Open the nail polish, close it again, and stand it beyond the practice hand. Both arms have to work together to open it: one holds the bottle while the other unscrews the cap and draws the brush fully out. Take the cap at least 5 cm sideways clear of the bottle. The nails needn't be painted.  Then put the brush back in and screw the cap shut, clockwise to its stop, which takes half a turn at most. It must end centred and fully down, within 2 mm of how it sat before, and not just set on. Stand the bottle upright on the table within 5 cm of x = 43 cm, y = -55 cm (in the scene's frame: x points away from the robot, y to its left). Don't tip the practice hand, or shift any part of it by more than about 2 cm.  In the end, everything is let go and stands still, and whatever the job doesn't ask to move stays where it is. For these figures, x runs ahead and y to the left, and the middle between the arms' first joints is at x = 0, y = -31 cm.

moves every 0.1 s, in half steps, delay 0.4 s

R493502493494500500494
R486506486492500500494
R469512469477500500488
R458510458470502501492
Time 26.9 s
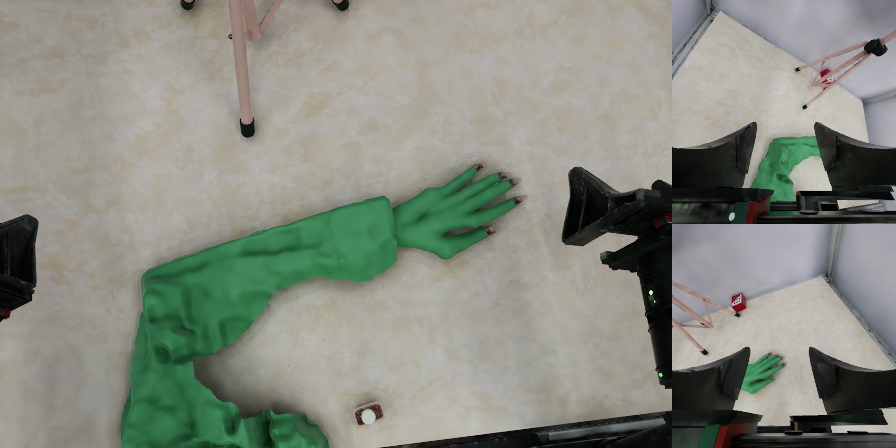C576 R571638300501517599597525495090 L422629281491534594582449526090

R443508438456506501488
R436512425446512500493
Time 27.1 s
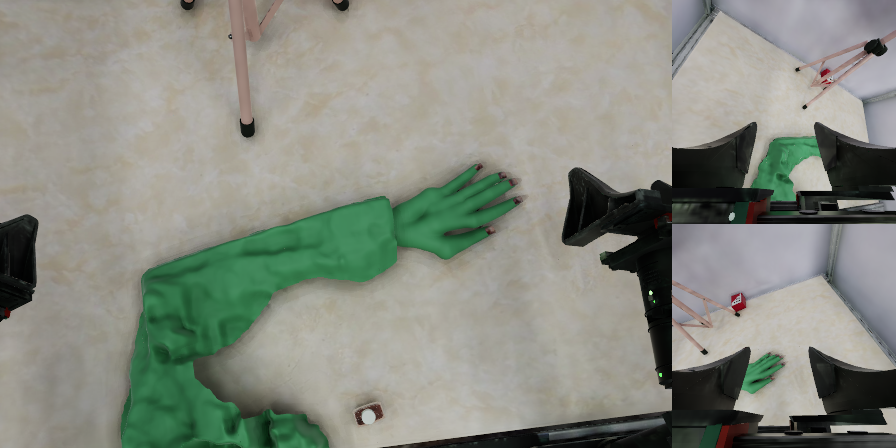C576 R570640299500519598597524496085 L422629281491534594582449526090

R424530401429516497488
R421548384417520493493
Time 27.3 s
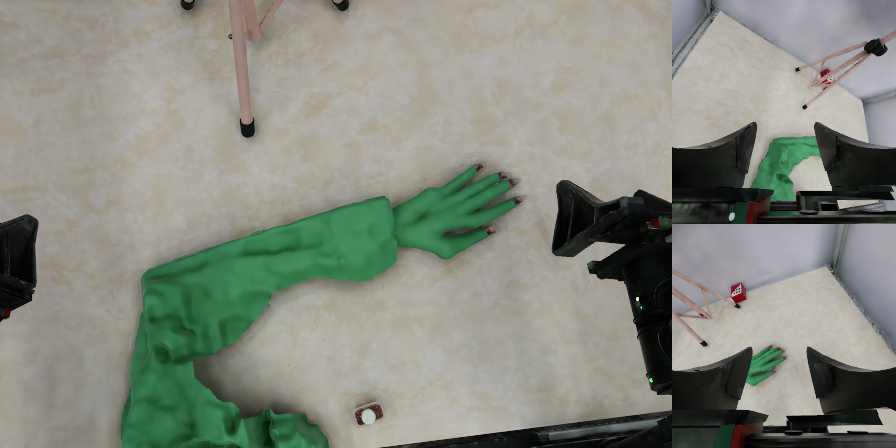C576 R565643296496526596597523498078 L422629281491534594582449526090

R418558370408522490488
R421558362404526489493
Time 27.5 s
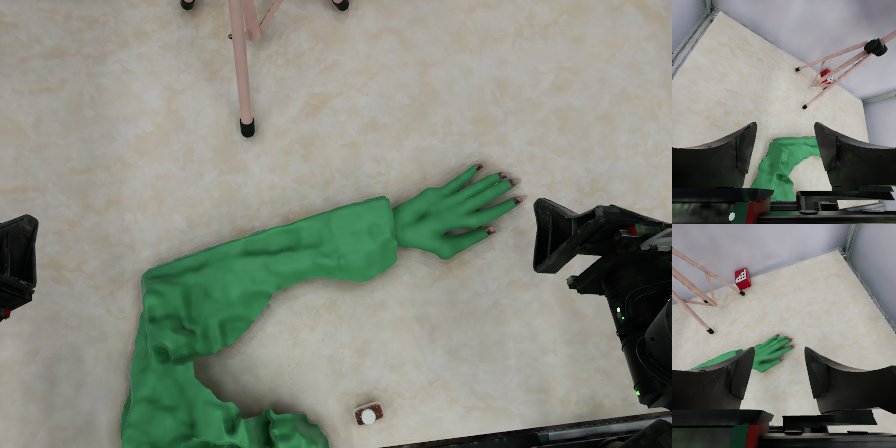C576 R557642291491537593597524500072 L422629281491534594582449526090

R419554357405524490491
R411544354404522494500
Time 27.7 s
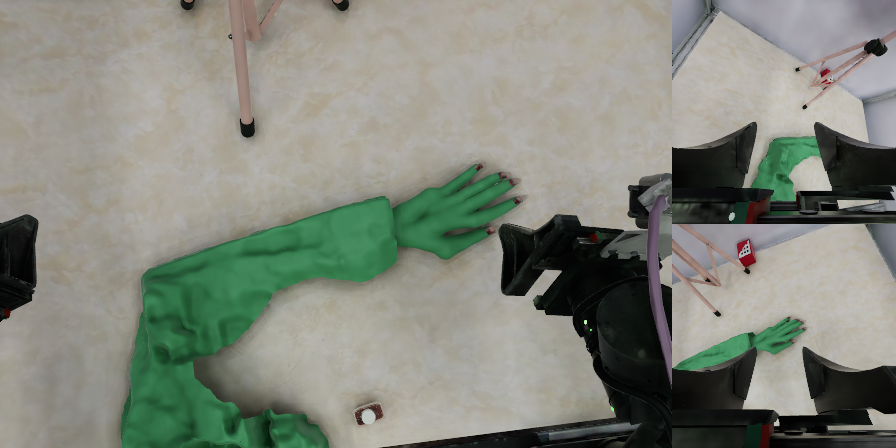C576 R546645283489555583597522498065 L422629281491534594582449526090

R414536363409518497500
R416530371415514497500
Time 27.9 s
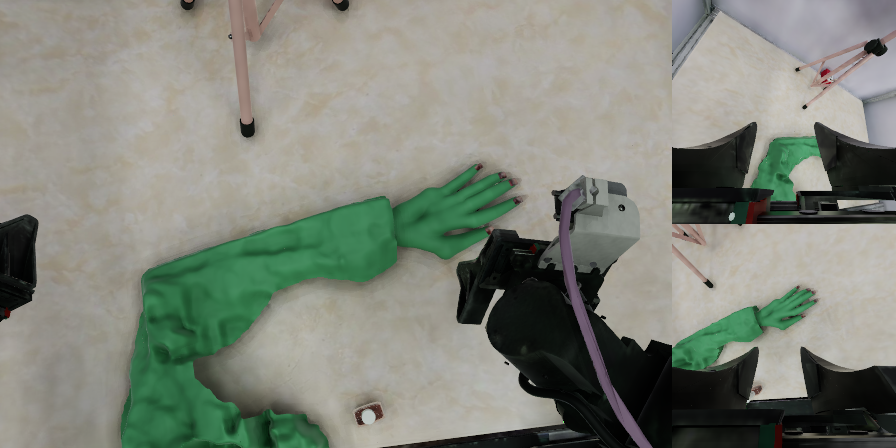C576 R537651274494573568598515492059 L422629281491534594582449526090

R431518388428512499500
R440510401439508499500
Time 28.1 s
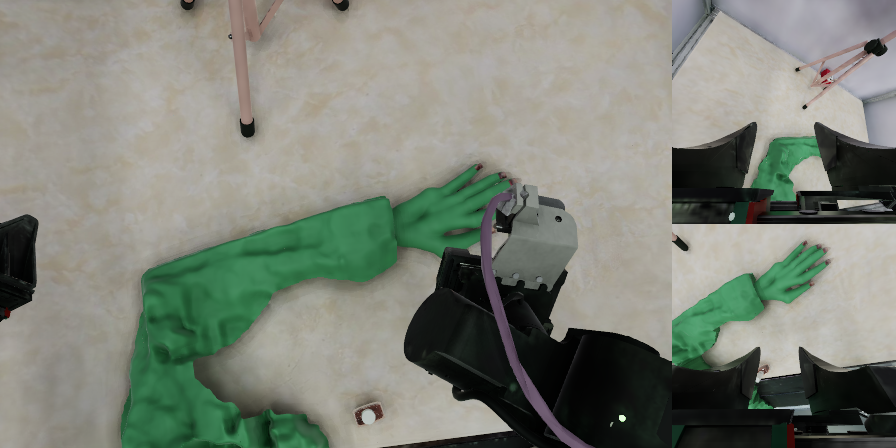C576 R529655265498587550598511486055 L422629281491534594582449526090

R459500425453506499500
R470494442465504499500
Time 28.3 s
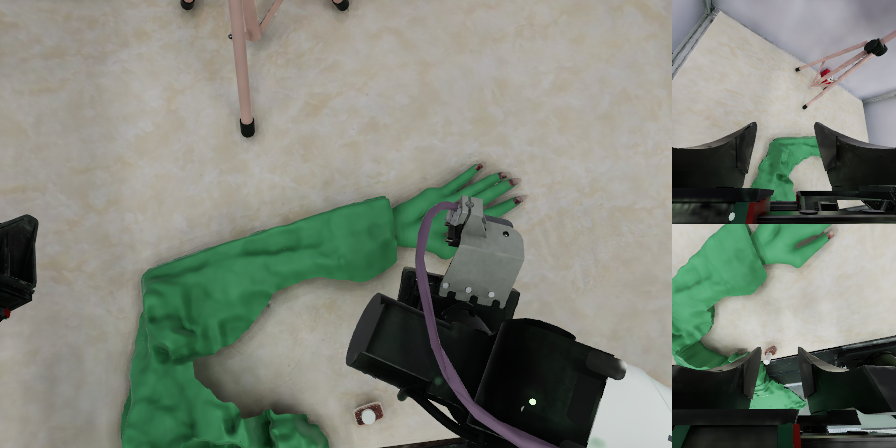C576 R521660256499595531598507481055 L422629281491534594582449526090

R486488463477504497500
R496484476486504497500
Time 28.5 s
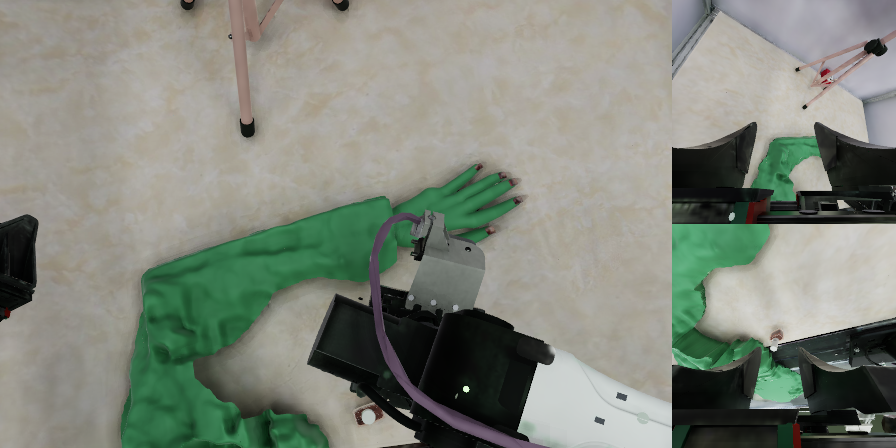C576 R515662250499599515598504479055 L422629281491534594582449526090

R504482484493502496500
R507484490496502496500
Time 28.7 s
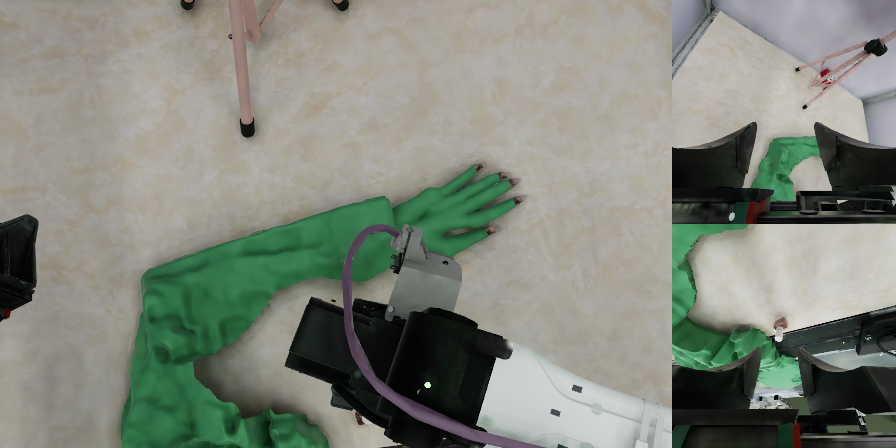C576 R512663245499600506598502478055 L422629281491534594582449526090

R508484492
R507484493
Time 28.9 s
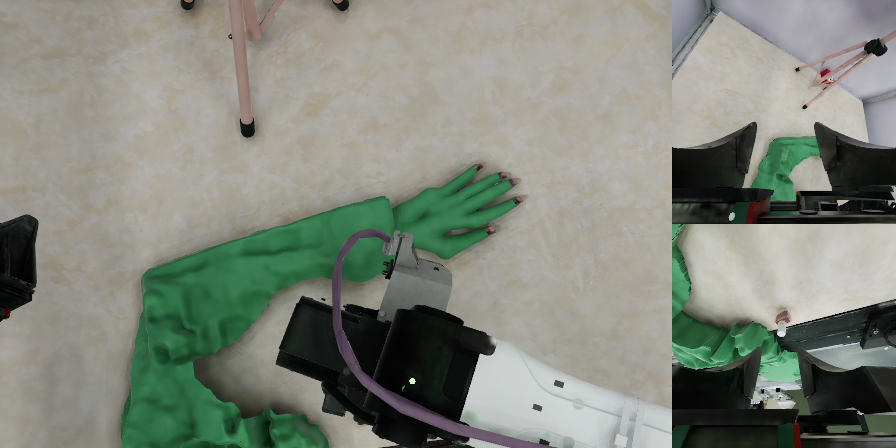C576 R511663244498600502597502478055 L422629281491534594582449526090

R506486494
R506490494
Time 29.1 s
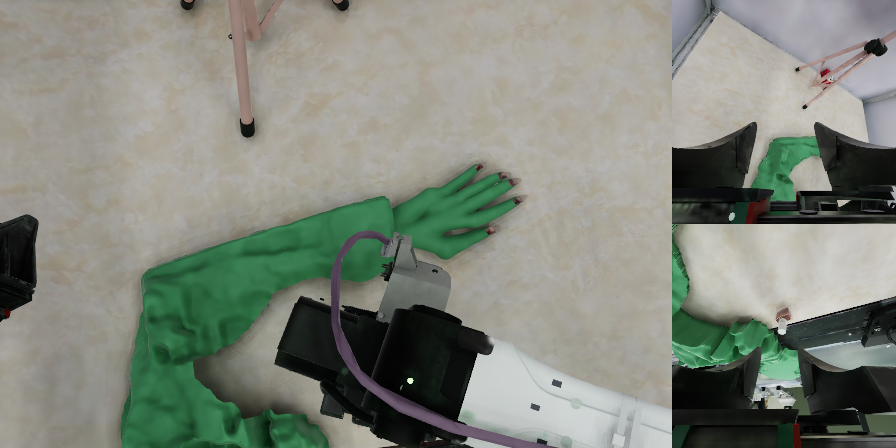C576 R511663243498600501597502477055 L422629281491534594582449526090

R506496497
R504500499
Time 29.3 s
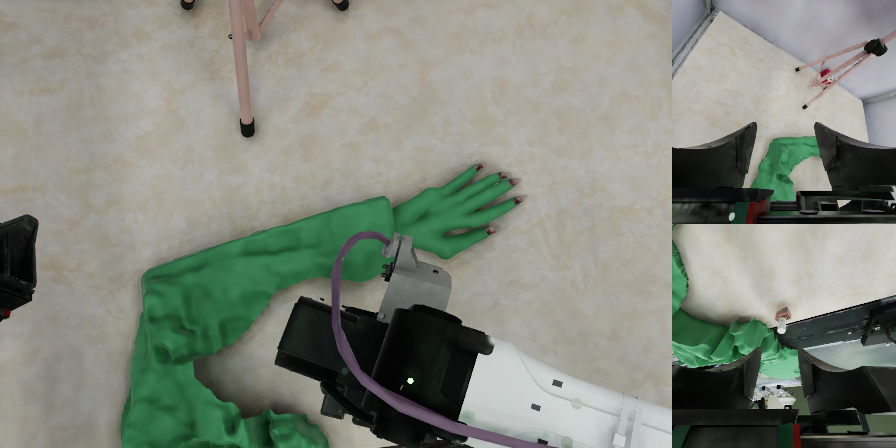C576 R511662243499600500597501477055 L422629281491534594582449526090

hold
hold
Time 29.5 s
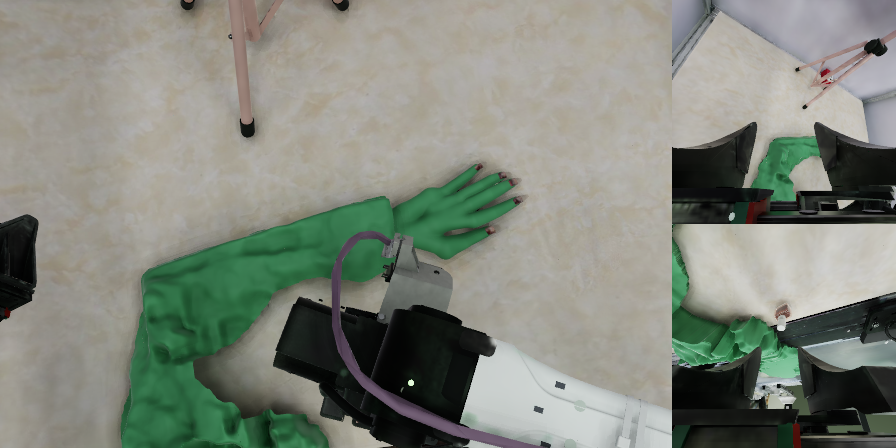C576 R511661243499600500597501477055 L422629281491534594582449526090

hold
hold
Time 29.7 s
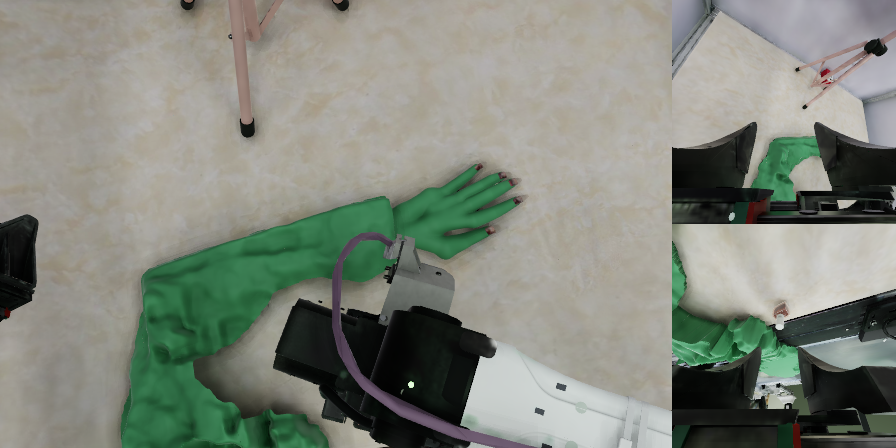C576 R512661242500600500597499477055 L422629281491534594582449526090

R499506501
R497510500
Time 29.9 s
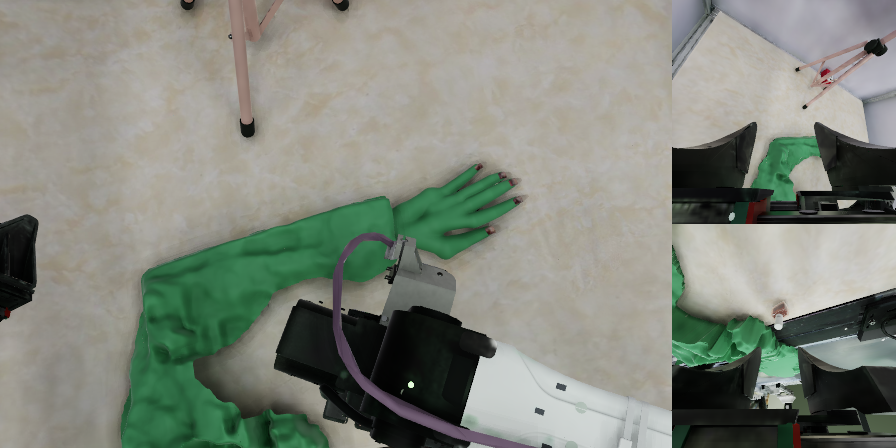C576 R512661242500600500597499477055 L422629281491534594582449526090

R497520500
R496530499
R494544497
R497558494
R499566493
R499568493
R497564494
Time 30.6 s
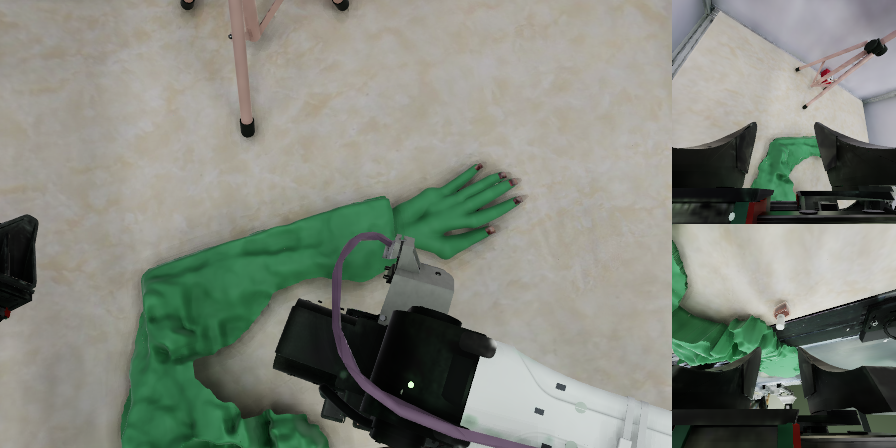C576 R511662242499600500597501477055 L422629281491534594582449526090

R497562494
R496556496
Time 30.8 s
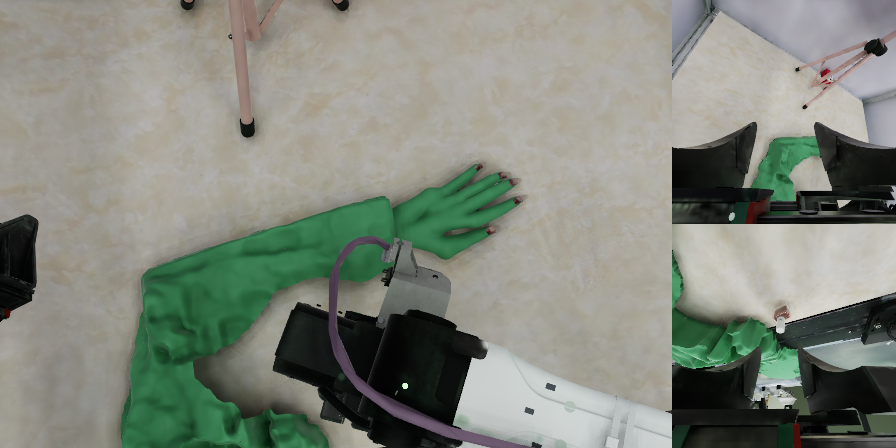C576 R511666242500600500597499477055 L422629281491534594582449526090

R497552494
R499542496
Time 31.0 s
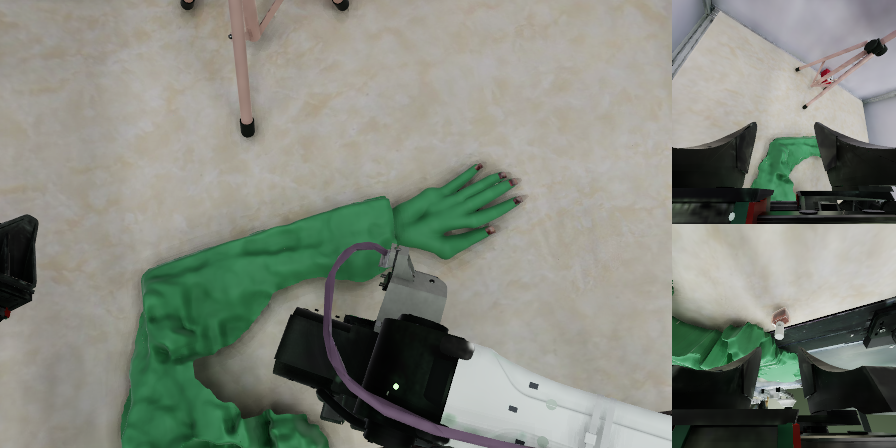C576 R511670241501600499597499477055 L422629281491534594582449526090

R501534496
R503526497
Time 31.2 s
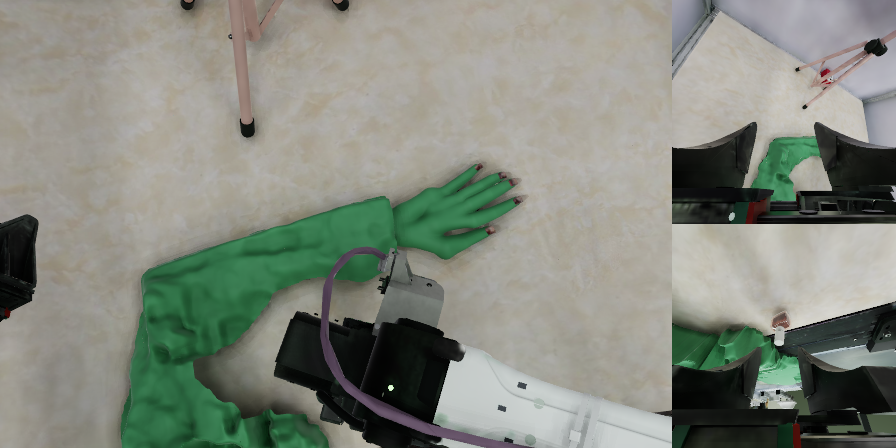C576 R511673241501600500597499477055 L422629281491534594582449526090

R506522497
R507520496
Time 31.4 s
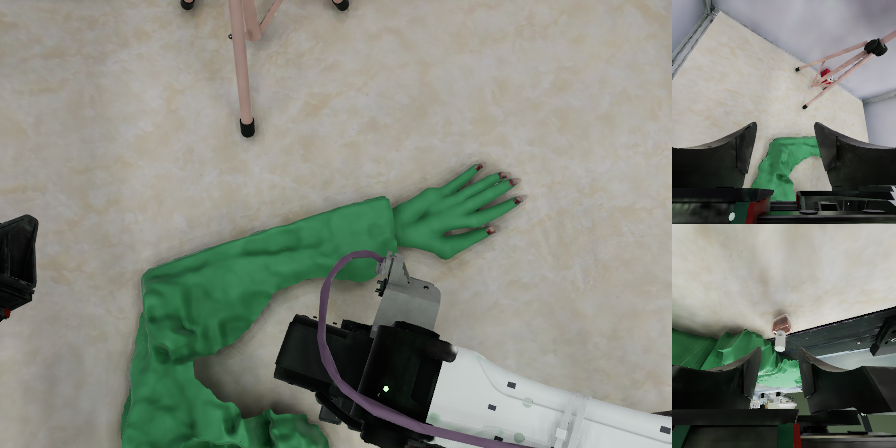C576 R510676241500600500597500477055 L422629281491534594582449526090

R510520496
R510520496
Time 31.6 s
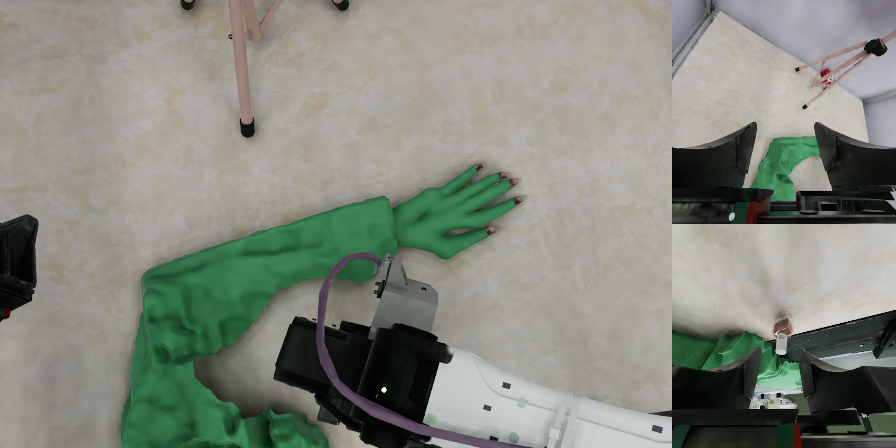C576 R510676241499600500597501477055 L422629281491534594582449526090

R508518497
R504510499
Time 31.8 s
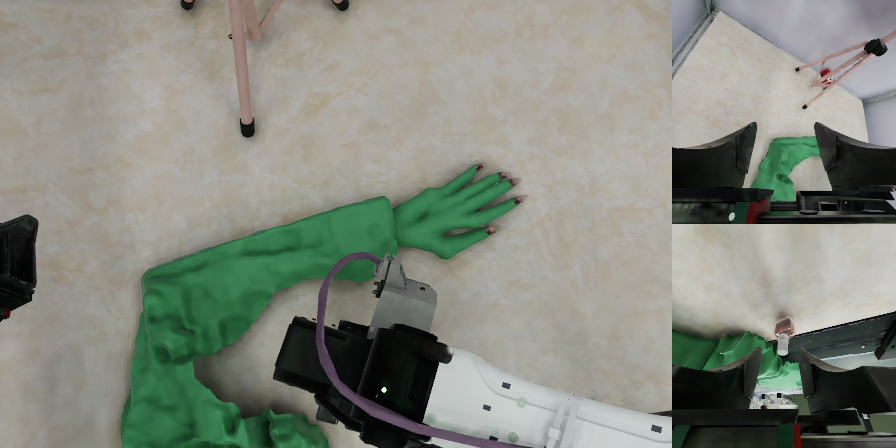C576 R510676241499600500597501476055 L422629281491534594582449526090

hold
hold
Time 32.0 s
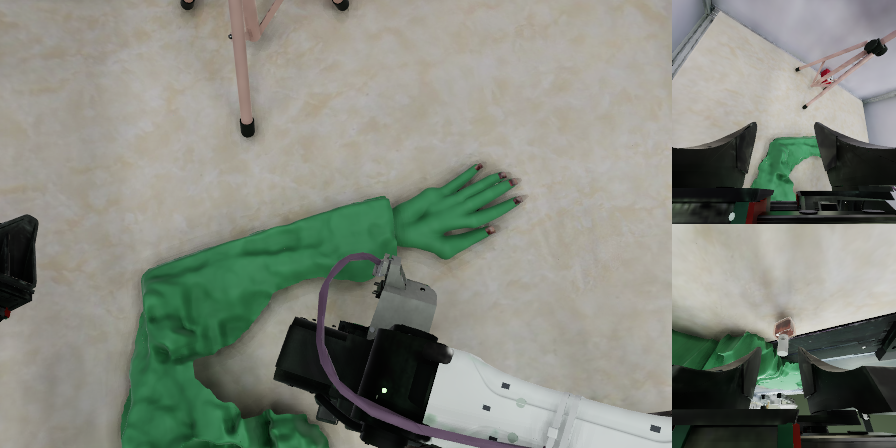C576 R510678241500600500597500477055 L422629281491534594582449526090

hold
hold
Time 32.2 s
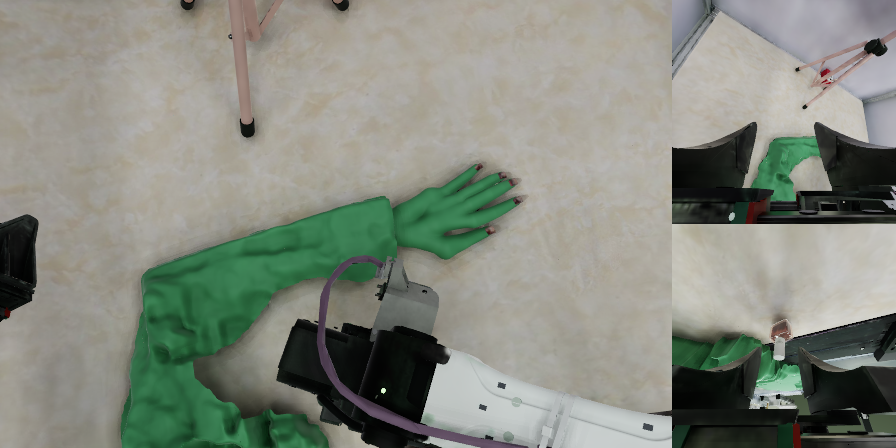C576 R511679240500600500597499477055 L422629281491534594582449526090

hold
R501498501500500500460
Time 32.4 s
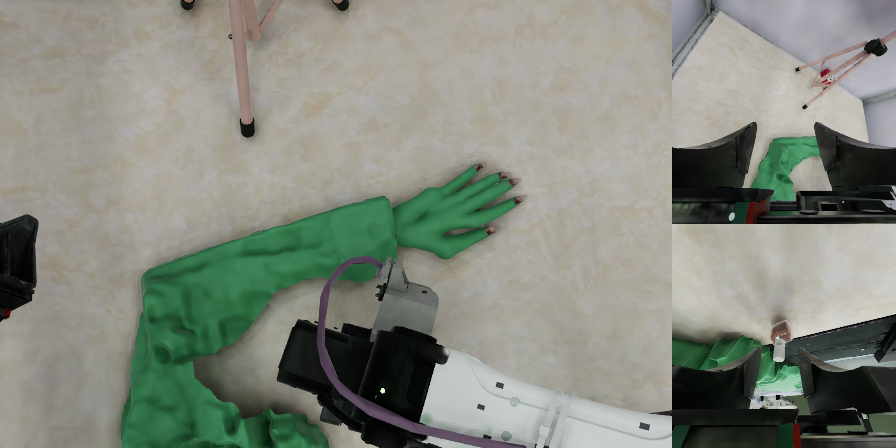C576 R511679240500600500597500477055 L422629281491534594582449526090

R501498501500500500460
R501498501500500500460
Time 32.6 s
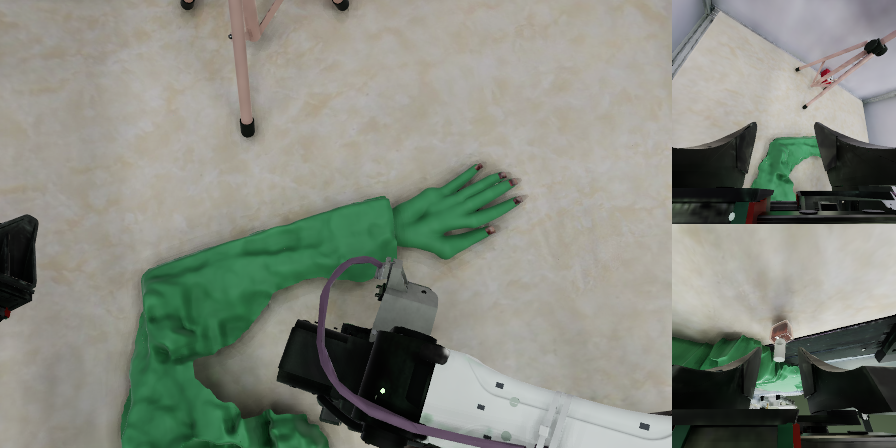C576 R511679240500600500597500477055 L422629281491534594582449526090

R501498501500500500483
R501498501500500500486
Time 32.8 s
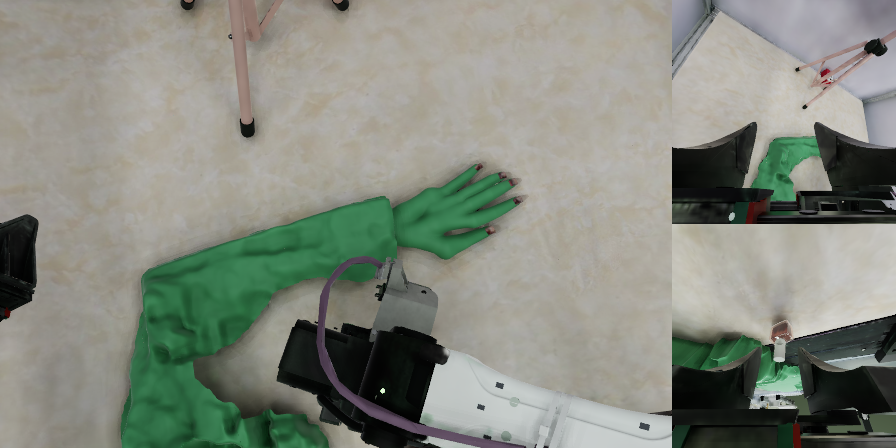C576 R511679240500600500597500477045 L422629281491534594582449526090

R500498500500500500486
R501498501500500500486
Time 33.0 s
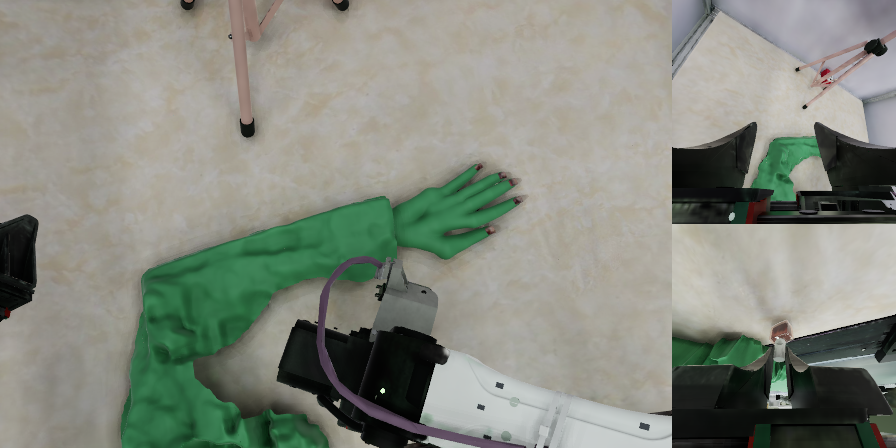C576 R511679240500600500597500477015 L422629281491534594582449526090

R501492501
R501486501
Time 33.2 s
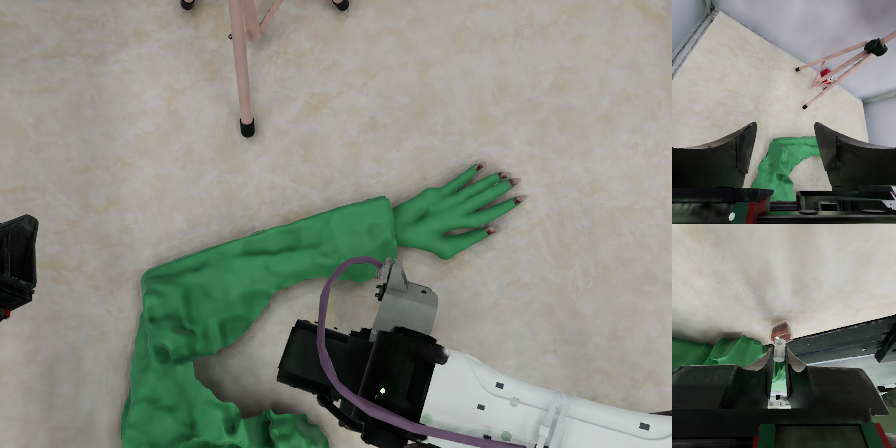C576 R511679240500600500597500477015 L422629281491534594582449526090

R501468504
R503450506
R504424513 L511502500501502501500
R499402521501504504490 L523504497504504504500
R510394541503512506490 L549512496508510508494
R528400559501522504490 L574516494513514513494
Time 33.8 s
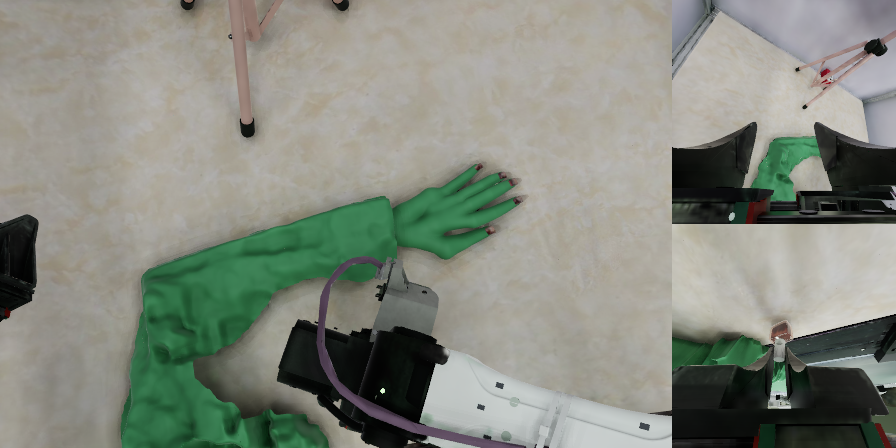C576 R512679240502600499597498477015 L422629281491534594582449526090

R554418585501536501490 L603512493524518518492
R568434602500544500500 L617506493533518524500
